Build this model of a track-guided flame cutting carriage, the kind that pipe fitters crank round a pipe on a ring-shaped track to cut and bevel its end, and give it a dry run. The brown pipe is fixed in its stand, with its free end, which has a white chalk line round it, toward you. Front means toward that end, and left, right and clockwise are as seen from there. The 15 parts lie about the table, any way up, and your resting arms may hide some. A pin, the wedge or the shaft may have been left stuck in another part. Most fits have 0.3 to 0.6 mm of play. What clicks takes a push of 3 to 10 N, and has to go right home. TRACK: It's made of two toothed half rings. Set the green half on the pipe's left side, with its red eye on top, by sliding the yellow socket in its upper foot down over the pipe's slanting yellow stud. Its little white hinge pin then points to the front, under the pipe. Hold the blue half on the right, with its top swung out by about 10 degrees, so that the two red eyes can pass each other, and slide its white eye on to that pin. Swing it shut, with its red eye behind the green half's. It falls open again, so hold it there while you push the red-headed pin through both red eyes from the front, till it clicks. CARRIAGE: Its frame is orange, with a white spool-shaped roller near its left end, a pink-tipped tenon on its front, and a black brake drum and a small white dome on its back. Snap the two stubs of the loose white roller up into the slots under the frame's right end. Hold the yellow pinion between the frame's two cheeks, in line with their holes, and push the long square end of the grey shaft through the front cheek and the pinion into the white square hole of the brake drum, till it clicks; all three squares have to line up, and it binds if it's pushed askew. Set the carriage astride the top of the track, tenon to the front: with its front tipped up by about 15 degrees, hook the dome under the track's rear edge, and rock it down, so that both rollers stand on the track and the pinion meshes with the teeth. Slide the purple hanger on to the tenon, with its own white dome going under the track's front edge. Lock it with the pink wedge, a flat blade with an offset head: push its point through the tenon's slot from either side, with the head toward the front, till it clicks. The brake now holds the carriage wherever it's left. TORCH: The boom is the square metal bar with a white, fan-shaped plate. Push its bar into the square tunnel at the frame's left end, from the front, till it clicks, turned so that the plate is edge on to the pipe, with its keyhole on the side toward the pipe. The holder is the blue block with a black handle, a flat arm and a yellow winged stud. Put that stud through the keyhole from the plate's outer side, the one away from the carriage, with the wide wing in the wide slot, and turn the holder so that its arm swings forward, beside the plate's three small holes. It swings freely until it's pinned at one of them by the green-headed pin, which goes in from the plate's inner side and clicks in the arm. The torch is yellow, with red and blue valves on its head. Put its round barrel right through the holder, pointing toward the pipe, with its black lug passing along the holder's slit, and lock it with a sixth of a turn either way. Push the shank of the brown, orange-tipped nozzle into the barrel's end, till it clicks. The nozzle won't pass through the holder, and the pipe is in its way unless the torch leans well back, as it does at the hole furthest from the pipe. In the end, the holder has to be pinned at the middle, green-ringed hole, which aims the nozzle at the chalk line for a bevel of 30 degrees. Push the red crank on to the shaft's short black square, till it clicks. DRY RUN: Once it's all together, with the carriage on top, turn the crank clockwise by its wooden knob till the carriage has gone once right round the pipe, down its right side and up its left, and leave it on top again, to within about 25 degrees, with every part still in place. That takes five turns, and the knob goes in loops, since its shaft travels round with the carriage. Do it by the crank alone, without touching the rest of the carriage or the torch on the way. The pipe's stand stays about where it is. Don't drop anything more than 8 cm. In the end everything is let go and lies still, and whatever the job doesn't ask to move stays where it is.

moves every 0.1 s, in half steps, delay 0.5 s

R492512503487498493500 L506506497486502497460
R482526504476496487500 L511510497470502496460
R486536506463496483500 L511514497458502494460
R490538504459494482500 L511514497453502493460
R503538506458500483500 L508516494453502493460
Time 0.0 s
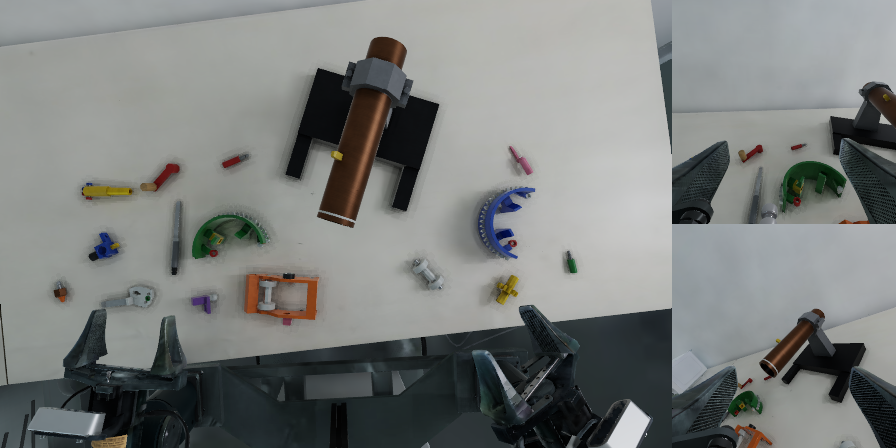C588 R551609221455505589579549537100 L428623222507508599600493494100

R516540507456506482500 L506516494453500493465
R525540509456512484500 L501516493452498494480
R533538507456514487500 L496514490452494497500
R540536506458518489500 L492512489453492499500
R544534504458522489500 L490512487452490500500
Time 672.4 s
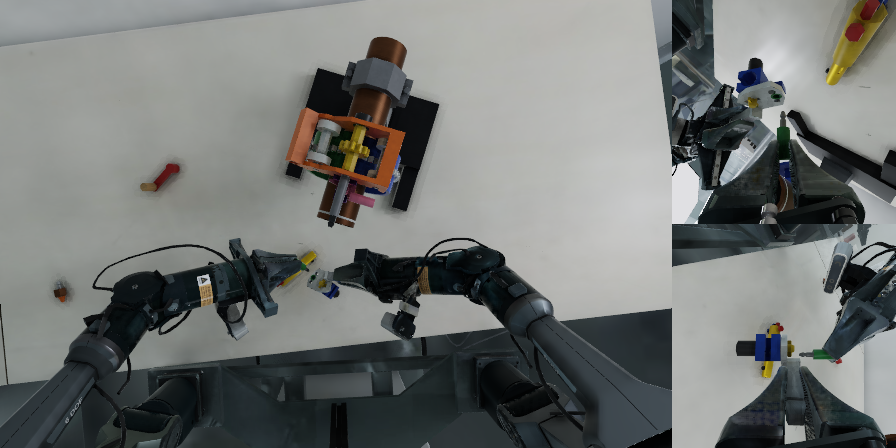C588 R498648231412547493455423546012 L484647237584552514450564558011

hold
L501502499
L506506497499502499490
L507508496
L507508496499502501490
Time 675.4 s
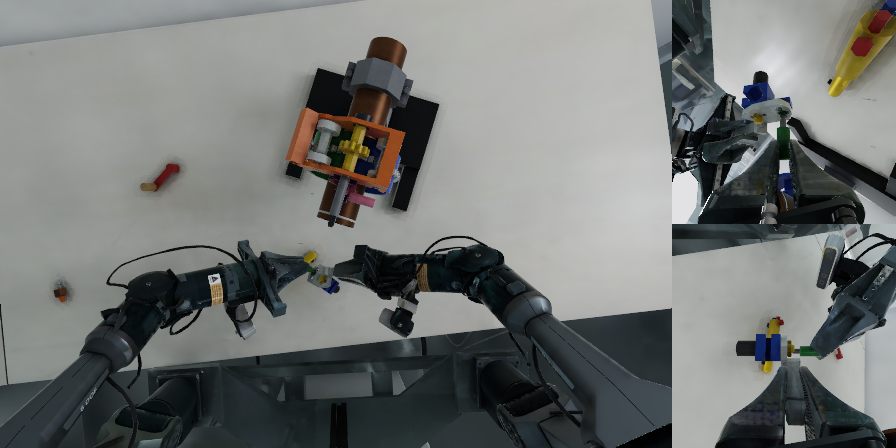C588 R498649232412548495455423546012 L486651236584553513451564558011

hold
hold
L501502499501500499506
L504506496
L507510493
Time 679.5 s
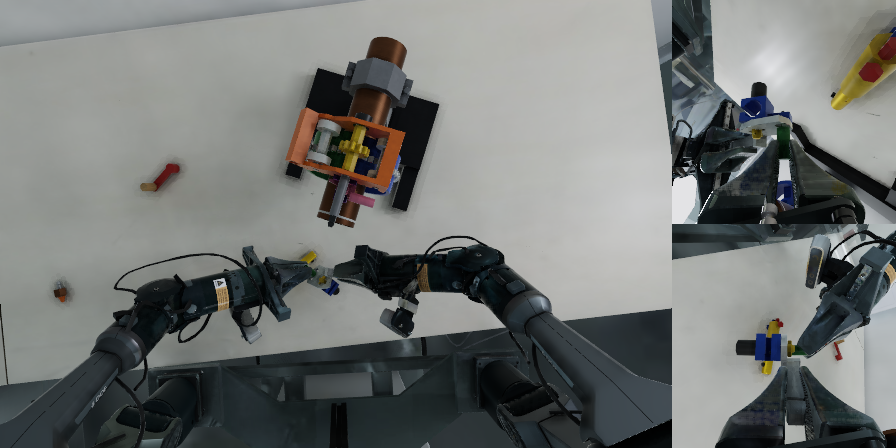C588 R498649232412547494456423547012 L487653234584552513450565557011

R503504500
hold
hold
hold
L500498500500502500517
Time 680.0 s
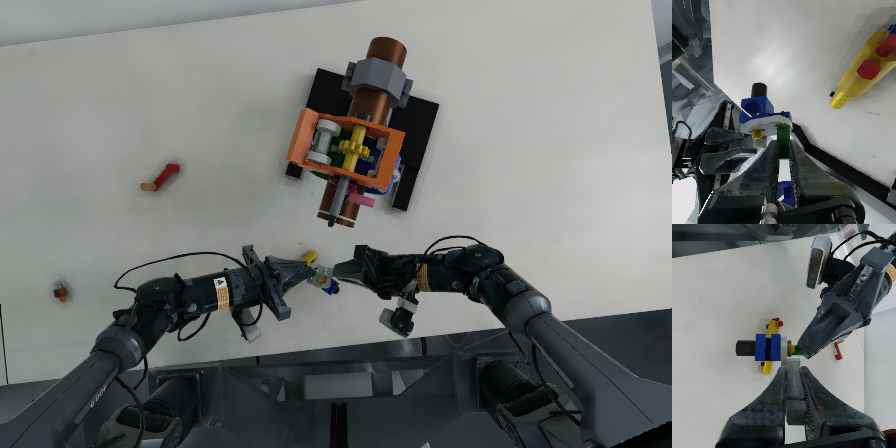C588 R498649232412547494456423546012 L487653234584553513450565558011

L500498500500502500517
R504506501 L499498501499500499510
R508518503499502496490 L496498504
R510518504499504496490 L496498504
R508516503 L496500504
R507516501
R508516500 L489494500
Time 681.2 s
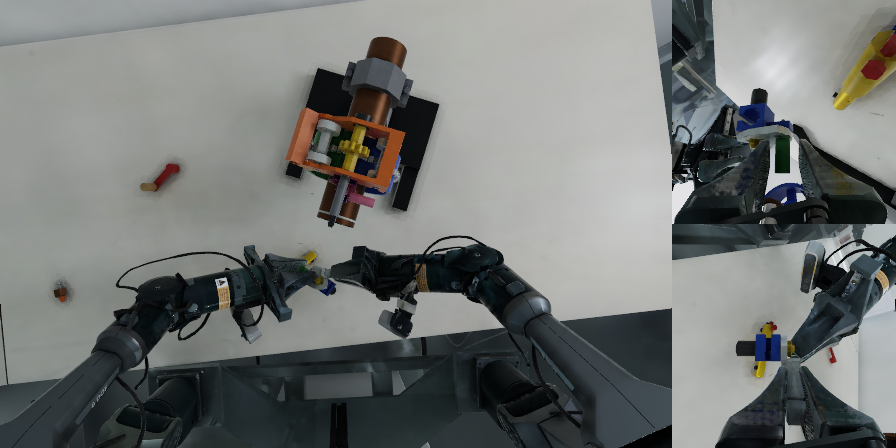C588 R496647232411545494457422545012 L488653234584553511451565558028

L479490487
L489496489
L496500490
L499500493
L499500493
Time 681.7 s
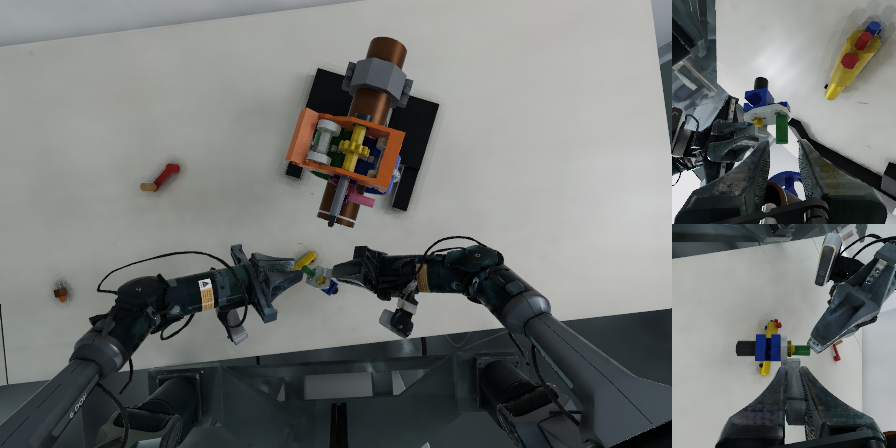C588 R497649232412546494456423546012 L482650234584552512451565559028

L499500493
L500500494
hold
hold
hold
hold
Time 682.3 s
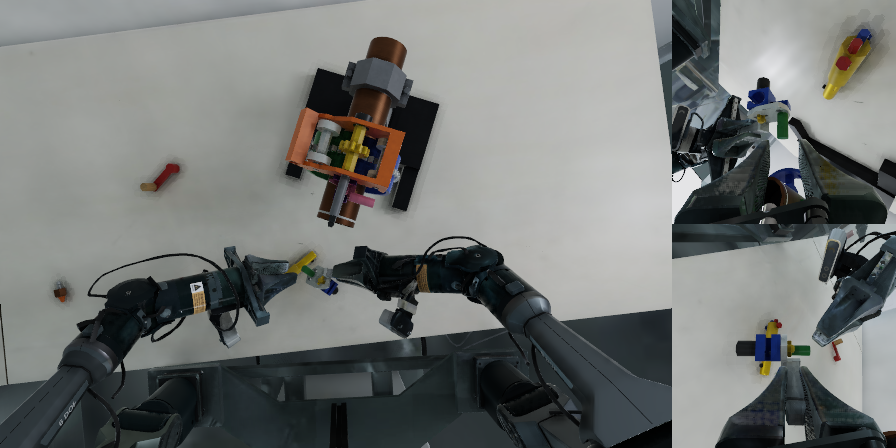C588 R497649232412546494456423546012 L481649233584552512452565559028

R521500524500514497490 L489494497501498501518
R542498545499530496490 L476486496500498500518
R541498544499530496490 L477488497499498501509
R547494547499534496490 L483494497487490501500
R554492551497538497490 L489498497477482500500
R545492542497532497490 L492500500480482500500
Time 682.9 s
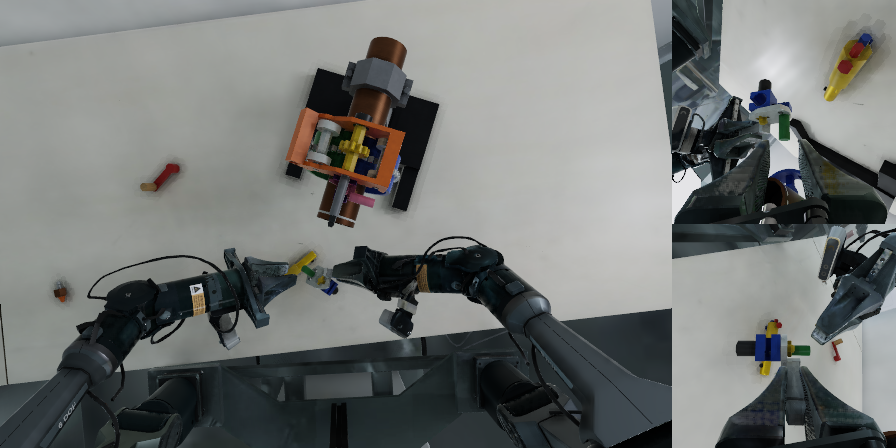C588 R498649232412547495457423546012 L480648232584553512451565558032

R551492542497534497490 L493504501476478501500
R561494544497538497490 L492506503475474503500
R551494537497532497490 L492508503477476503500
R557494537497534497490 L493508504476476501500
R565494537497536497490 L496506504475474500500
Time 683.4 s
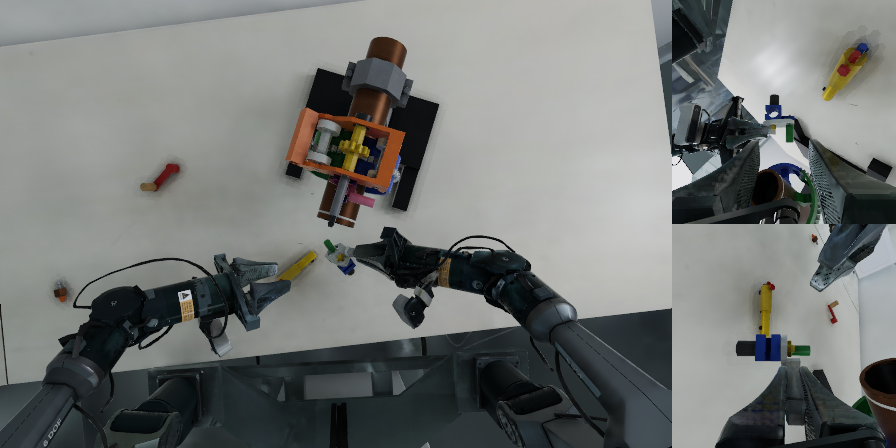C588 R507650242415550514465425556012 L477646232584553513449569551045

R555494530496530499490 L499504504479478501500
R559494528496534499490 L499504504477474500500
R568494528496538499490 L499504504473472499500
R557494523499532499490 L497504506479476499500
R562494523497534497490 L497504506477474497500
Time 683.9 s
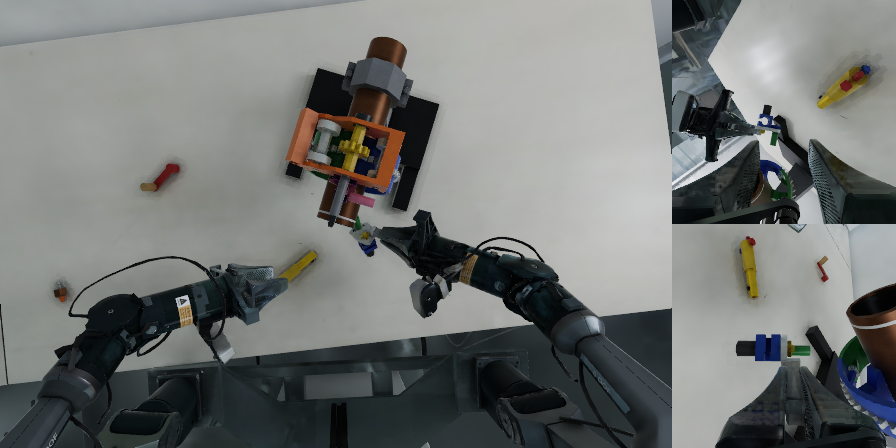C588 R519650250422553532478427565012 L475647232582555517442576530045

R571494523497538497490 L500504506475470497500
R559494517497532497490 L500504506477474497500
R564494516497534497490 L500504506477472497500
R574494514497538497490 L500504506476470496500
R559492511499532499490 L499504507480476497500
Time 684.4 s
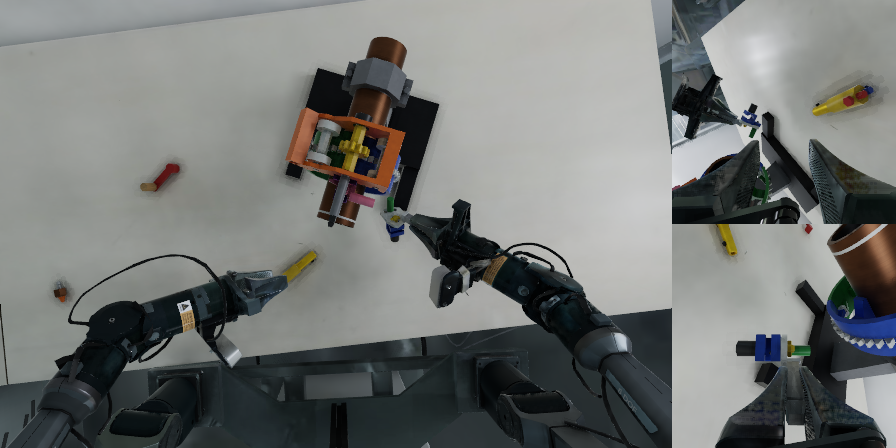C588 R532651255433556548492430571012 L475647231579558520440580508045

R565492509497534497490 L499504507477474494500
R572488507499538496490 L500504506475470494500
R559490506500532497490 L500504506479474496500
R564486504500534497490 L500504506479472496500
R574480503500538494490 L500504506475470494500
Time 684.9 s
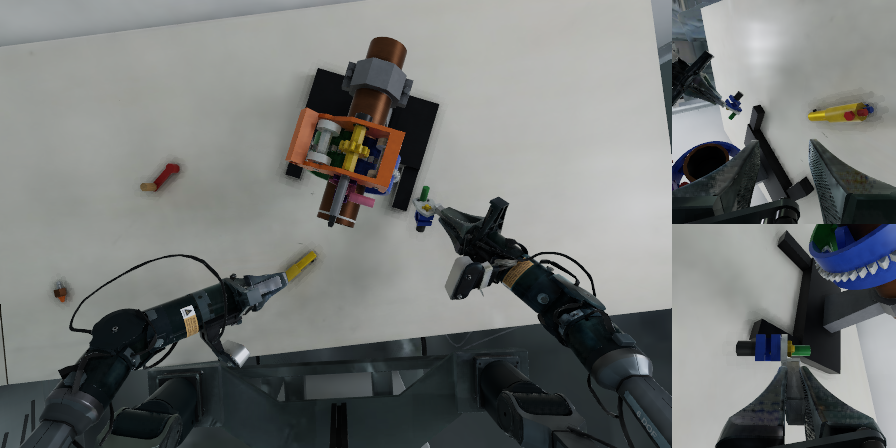C588 R546651258448559561508432573012 L475648231577559524443580484045

R557482503500530494490 L500504506479476496500
R557470503503534494490 L500504506479474496500
R562456503504538493490 L500504506476470493500
R548462503506530494490 L499504504480474494500
R531444506508526494490 L499504504483476494500
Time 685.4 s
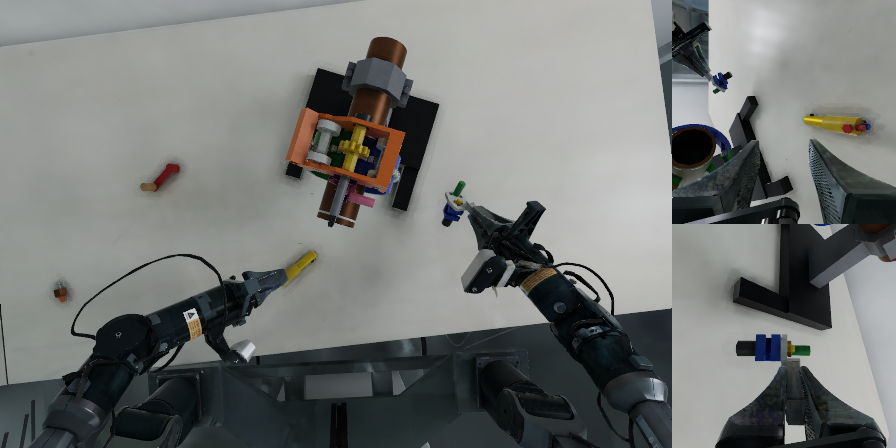C588 R560650259466562571523433570012 L475649231575561527450578463045

R517422511514522494490 L499504504483476494500
R513404513517522494490 L500504506480474494500
R500398511518518499490 L500506506480472494500
R487398507517512503490 L500506506480472494500
R476396504516508504490 L499506504480474494500
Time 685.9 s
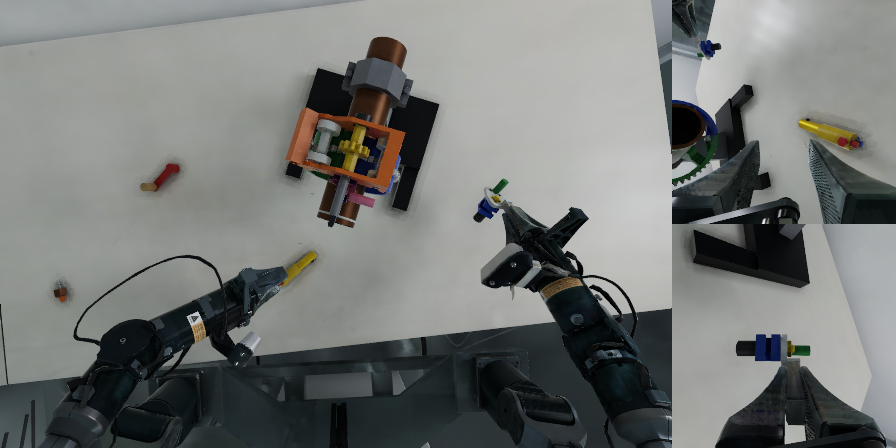C588 R572645259487563577535431563012 L475650231573562530461573444045

R480418503513504504490 L499504504484480496500
R473422496511502506490 L499504504484480496500
R466418489511500508490 L500506503483478494500
R460406486514500511490 L499506504482474493500
R469422491513500510490 L499504504487480496500
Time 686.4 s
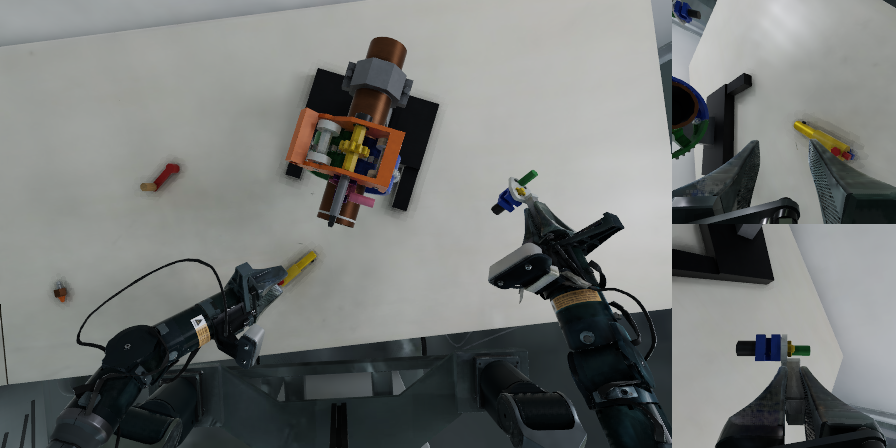C588 R573629259499556583541425552012 L475651231570563533474566429045

R467424484510498516490 L499504504487480496500
R462422476510496518490 L497506503484478496500
R453412467510496521490 L497508503482474493500
R463428474508496517490 L497506503486480494500
R465434470503498523490 L497506503484478496500
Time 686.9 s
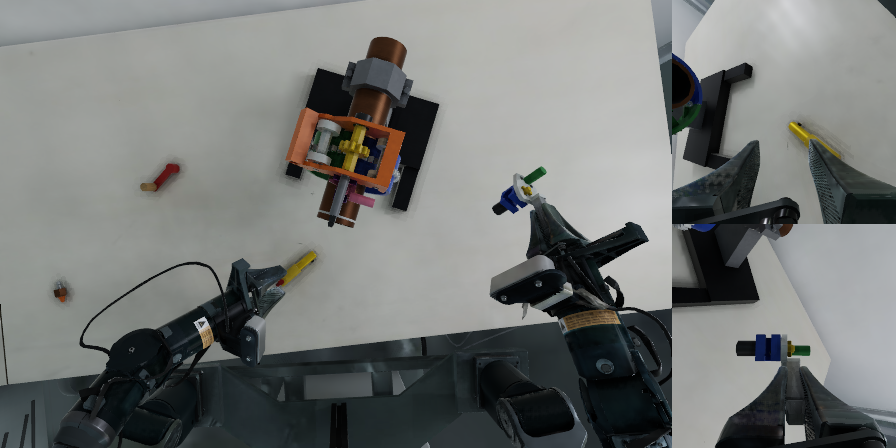C588 R568616257498552586545424547012 L475652230569564535487558419045

R459434462499496530490 L497508503480474494500
R458436460499496533490 L496510501480474494500
R456448462491498537490 L494512500479470493500
R456460465484502541490 L496516499475466491500
R459476476479506544490 L494518497472462491500
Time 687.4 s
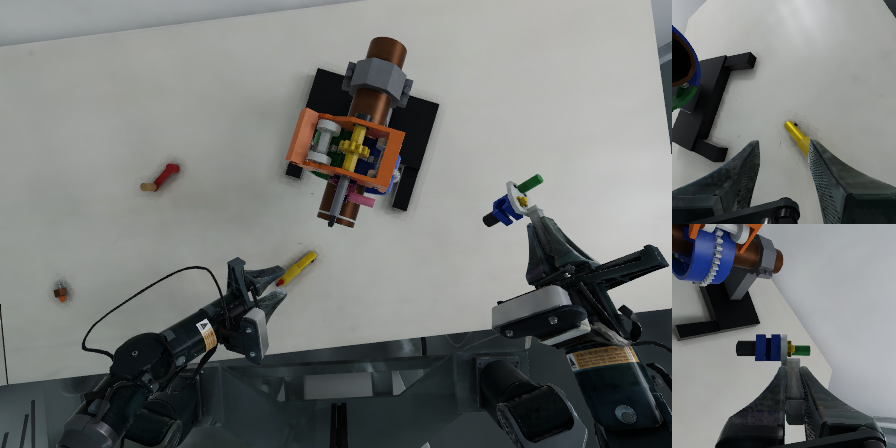C588 R560604252491549587552428546012 L475653230567565537500549413045

R463488486477510542490 L492520497470460490500
R467500499476514541490 L489526497469458491500
R470508507473516538490 L487528496470458493500
R475512514474518537490 L484532493470460496500
R482510518477520534490 L483534491472462497500
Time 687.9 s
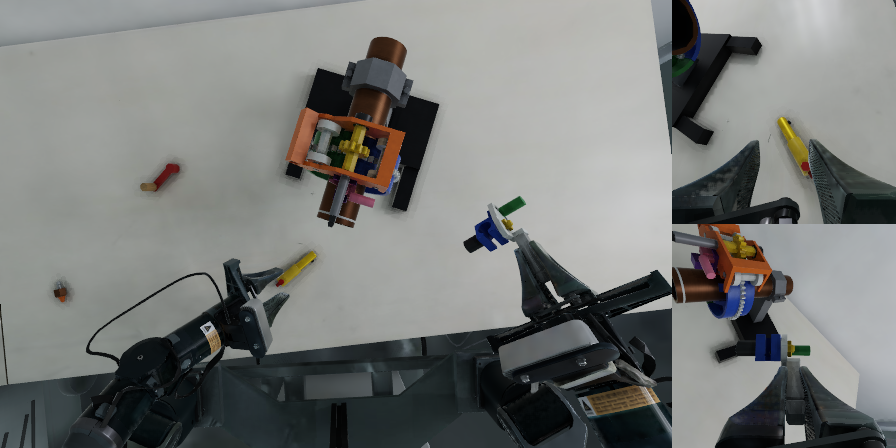C588 R552597245479553582567446552012 L474655228563567539519535408045

R486504517484516527490 L484530493477470500500
R490496516490512521490 L486528494483476500500
R491492514493510516490 L486524494486482503500
R493490516494510514490 L486524494489484503500
R493490516497510514490 L489522494489486503500
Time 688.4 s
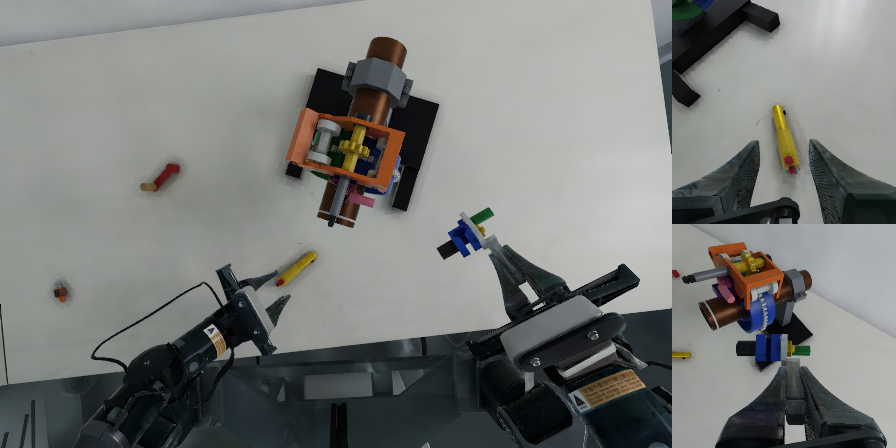C588 R546602245472562573582477552012 L472659226557571542546515412045

R494492514497510514490 L487524493489486503500
R494490514497510514490 L489522494490488504500
R494486514500506508490 L490516496493492504500
R496484513503504506490 L494512497496498504500
R497480511506502503490 L494510497497500506500
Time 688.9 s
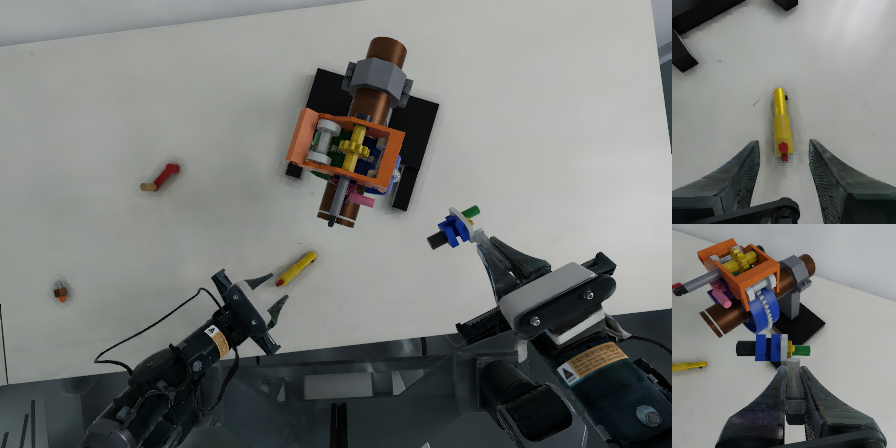C588 R545606247471567568588492546012 L470663225551575542559505420045

R499478510507500504490 L496510499
R497478508507500504490 L496508499
R497478508507500501490 L499506499
R497482508507500501490
R497488506
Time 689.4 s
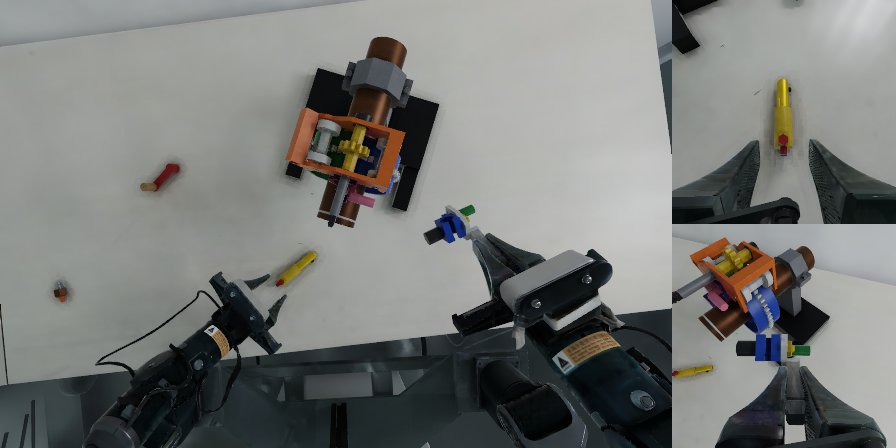C588 R544608247470569566591498542012 L469665224549576542564501423045

R500494503
L501498504
L501498504
hold
L500498503
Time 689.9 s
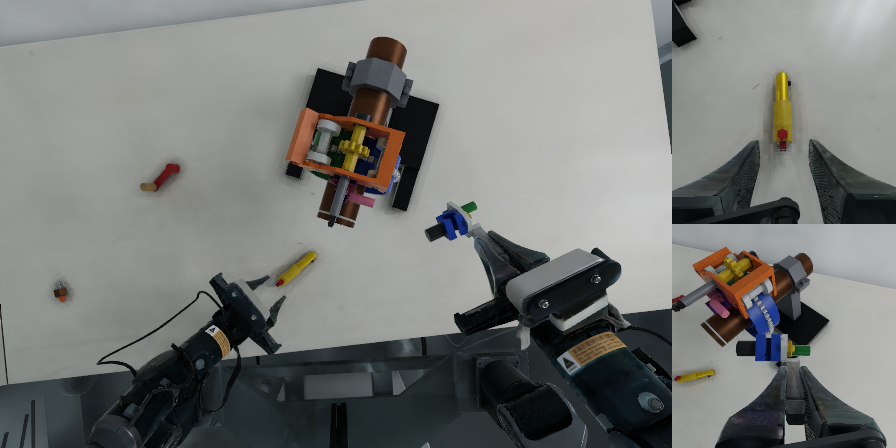C588 R544606248470567568591500541012 L468666223547578541564502423045

L500498503
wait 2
L506504506
L510510510
L513516513
L516514513
L514508509
L514506506
L514508506
L516510507
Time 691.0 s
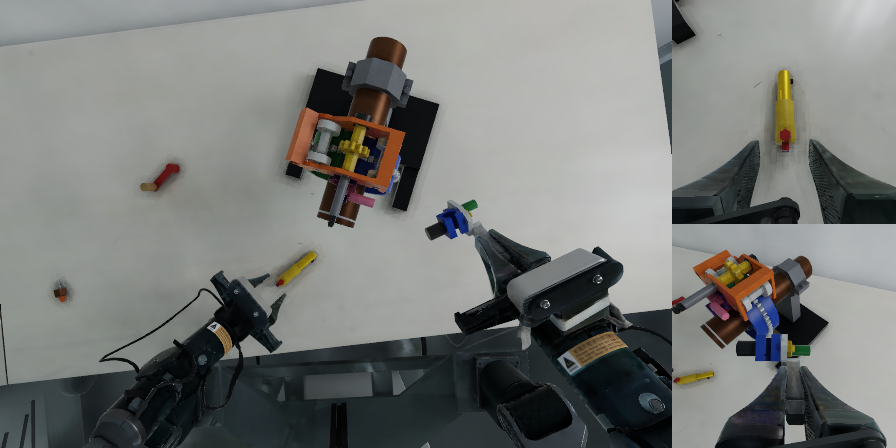C588 R544605249470567568591499541012 L468668224546579541564502423045

L513504507
L510502504
L510500504
L508502503
L510502504
